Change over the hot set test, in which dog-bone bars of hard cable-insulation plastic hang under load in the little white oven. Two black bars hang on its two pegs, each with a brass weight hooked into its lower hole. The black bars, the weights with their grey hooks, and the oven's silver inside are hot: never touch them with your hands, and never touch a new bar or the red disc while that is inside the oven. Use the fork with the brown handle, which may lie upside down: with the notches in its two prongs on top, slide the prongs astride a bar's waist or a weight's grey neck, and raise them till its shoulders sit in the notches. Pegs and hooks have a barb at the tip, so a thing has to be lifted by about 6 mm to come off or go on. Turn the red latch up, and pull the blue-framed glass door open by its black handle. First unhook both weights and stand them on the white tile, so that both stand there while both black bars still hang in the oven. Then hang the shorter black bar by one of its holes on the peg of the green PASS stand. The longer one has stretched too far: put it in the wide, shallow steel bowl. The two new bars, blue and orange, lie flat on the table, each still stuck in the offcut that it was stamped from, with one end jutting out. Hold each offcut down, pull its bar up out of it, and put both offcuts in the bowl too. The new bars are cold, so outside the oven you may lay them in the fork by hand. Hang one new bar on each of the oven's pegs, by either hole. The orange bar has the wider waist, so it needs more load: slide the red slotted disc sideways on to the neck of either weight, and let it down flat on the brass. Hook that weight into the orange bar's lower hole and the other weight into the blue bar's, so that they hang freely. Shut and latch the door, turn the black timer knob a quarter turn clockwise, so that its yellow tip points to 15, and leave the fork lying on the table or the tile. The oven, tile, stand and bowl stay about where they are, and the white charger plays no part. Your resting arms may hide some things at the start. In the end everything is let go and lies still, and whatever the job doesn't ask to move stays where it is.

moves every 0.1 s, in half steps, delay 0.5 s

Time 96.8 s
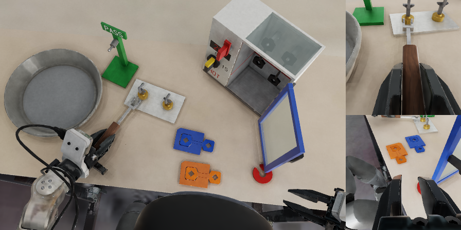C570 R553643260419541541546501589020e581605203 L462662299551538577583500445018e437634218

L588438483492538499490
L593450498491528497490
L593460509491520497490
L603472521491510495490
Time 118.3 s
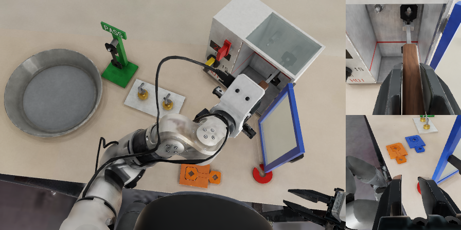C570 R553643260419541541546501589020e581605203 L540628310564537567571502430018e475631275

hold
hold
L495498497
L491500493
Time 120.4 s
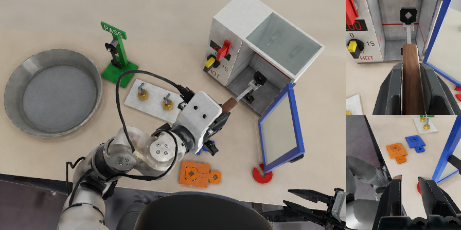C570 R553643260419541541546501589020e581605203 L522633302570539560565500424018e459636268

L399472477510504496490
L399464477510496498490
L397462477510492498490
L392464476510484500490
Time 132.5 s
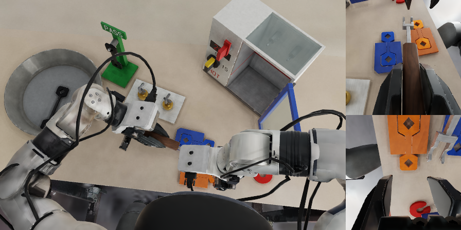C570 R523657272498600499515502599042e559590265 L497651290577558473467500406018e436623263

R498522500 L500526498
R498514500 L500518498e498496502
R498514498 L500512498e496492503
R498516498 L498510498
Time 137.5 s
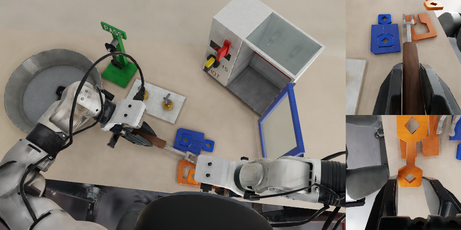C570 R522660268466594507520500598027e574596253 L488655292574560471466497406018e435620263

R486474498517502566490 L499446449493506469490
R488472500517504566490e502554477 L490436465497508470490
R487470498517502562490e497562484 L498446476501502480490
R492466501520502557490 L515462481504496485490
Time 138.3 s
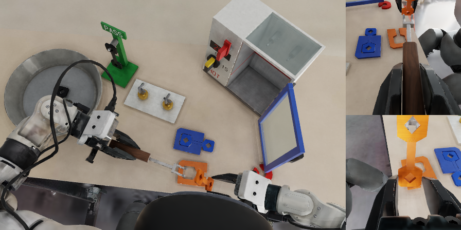C570 R518656267413542526529500596027e583607233 L481647282584545468466497406018e428614255

R499498492 L507488505503498495490
R496500490 L505492503
R496500490 L503490504
R496502490 L503490504
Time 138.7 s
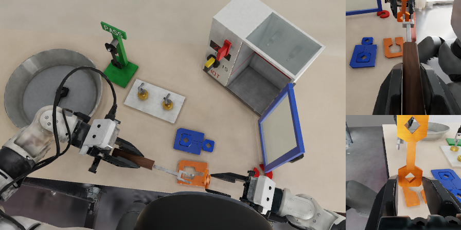C570 R517652268406517528528497596027e582616232 L485645278586542471469498405018e426611252

R496500490 L503492504
R497500494 L503496504
R497500496 L500496502
hold
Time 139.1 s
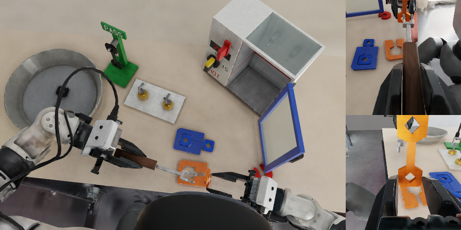C570 R518651268405515529529496596027e582616232 L486645278586542472470498405018e426609252

hold
hold
hold
hold
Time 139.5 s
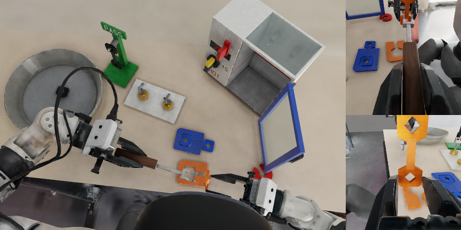C570 R517651267405514528528498596027e582617232 L486644278587541473471499404018e425609252

L508502497
L515504493
L519506491
L518508489
L514508489
L515508491
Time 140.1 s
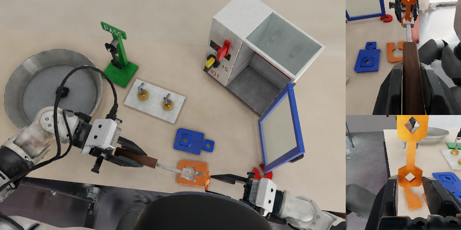C570 R517651267405514528528498596027e582617232 L486643278587541473471500404018e425608252

L515508491
L515508491
L509506492
L505504495
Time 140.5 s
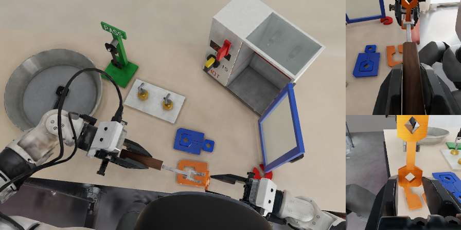C570 R517651267405514528528498596027e582617232 L489643277588541474471500404018e426609252

L502504498
L502506498
L500504498
L500504498
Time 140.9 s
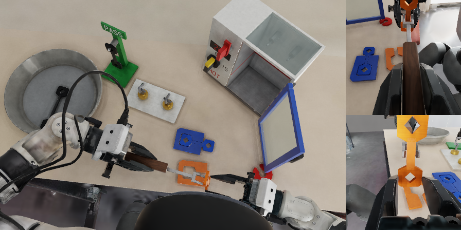C570 R517651267405514528528498596027e582617232 L491644276588541474471500404018e426609252

hold
hold
L506502497
L511500496
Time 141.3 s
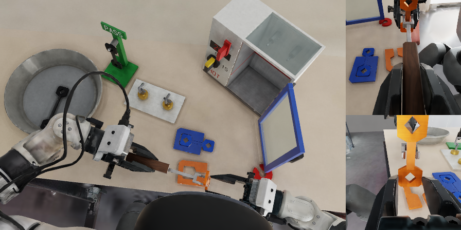C570 R517651267405514528528498596027e582617232 L492644276588541474471500404018e426609252

L513500496
L513498496
L515498495
L511498496
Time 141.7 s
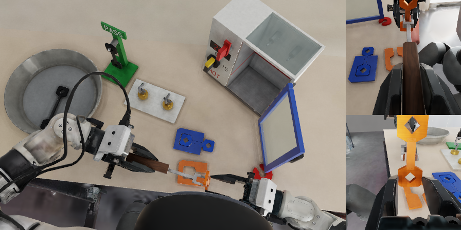C570 R517651267405514528528498596027e582617232 L492644276587541474471500404018e426610252

L508500497
hold
hold
hold
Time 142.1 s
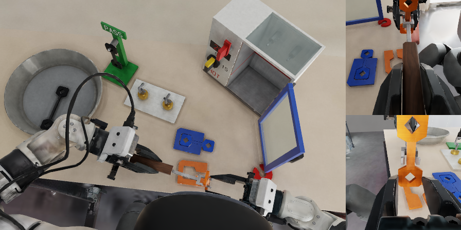C570 R517651267405514528528498596027e582617232 L494644275587541473471500404018e426610253

L500494500
L500488498500498498490
L499484496
L502480498500496498490
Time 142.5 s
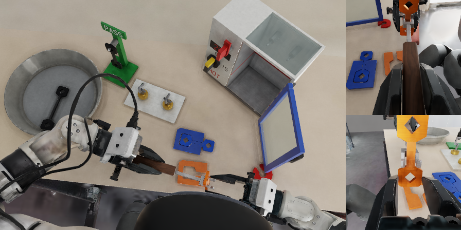C570 R517651267405514528528498596027e582617232 L495644275587541473471500404018e426610253

L502484498
L502490498
L500494500
L500496500
L500496502
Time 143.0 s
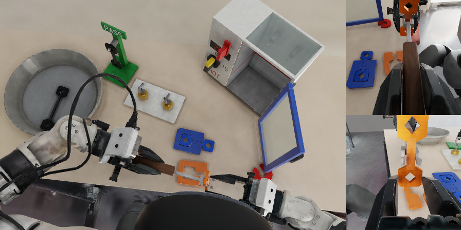C570 R517651267405514528528498596027e582617232 L495643275587542474472500404018e426609252

L500496502
hold
hold
hold
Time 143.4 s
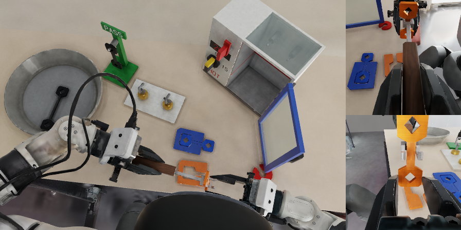C570 R517651267405514528528498596027e582617232 L495642274587542475472500404018e426608252

hold
L494500501
L490498502
L490496504
L490492504
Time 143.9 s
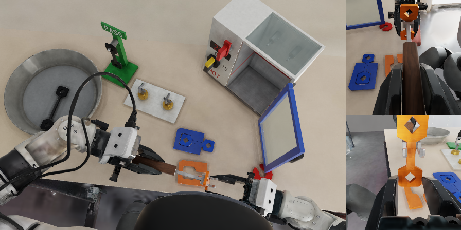C570 R517651267405514528528498596027e582617232 L495642275588541475473500404018e426607252

L494494501
L496496501
hold
hold
hold
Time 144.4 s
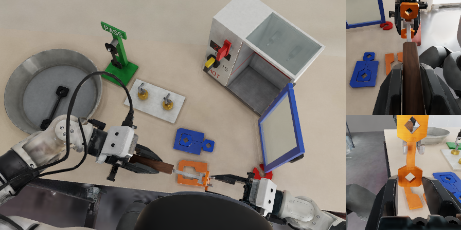C570 R517651267405514528528498596027e582617232 L494641275588541476473500404018e425606252

hold
R500500500500500500519
R500500500500500500519
R500500500500500500516
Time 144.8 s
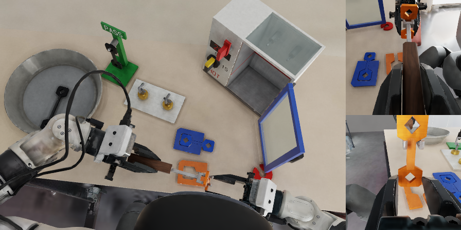C570 R517651267405514528528498596027e582617232 L493640275588541476473501404018e425606251

R500500500
hold
hold
hold
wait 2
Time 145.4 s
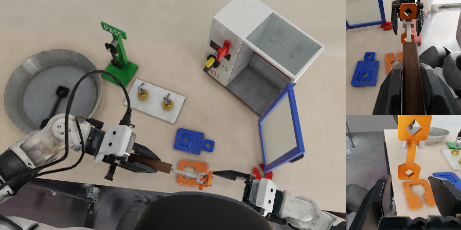C570 R517651267405514528528498596045e582617232 L493641275588541476473501404018e425606251

hold
hold
hold
hold
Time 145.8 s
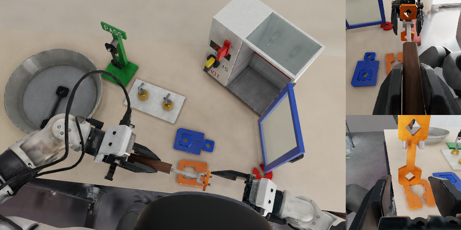C570 R517651267405514528528498596045e582617232 L493641275588541476473500404018e425606251

hold
hold
hold
hold
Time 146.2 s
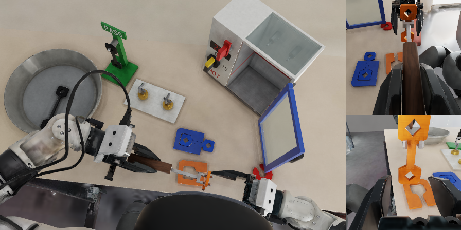C570 R517651267405514528528498596045e582617232 L493641275588541476473500404018e425606251

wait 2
R523498492 L496498501
R544494486 L490494504
R557494480494500487500 L495496507500496500490
R557496478490500475500 L504498511500494498490
R550504473485500458500 L526510520500484498490
R544512474481498448500 L544520531500476500490
R549520477477498439500 L565532546498468502490
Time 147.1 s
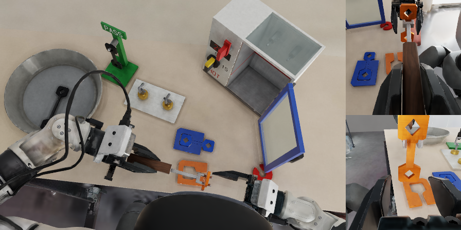C570 R519651266405514528528498596045e582615231 L492640275588541476473500404018e425606251

R554526481475498439500 L575542558499462504490
R573528490477500437500 L577542568499458504490
R591528499479498437500 L573542573497456507490
R595518500482500444500 L563528572499460506490
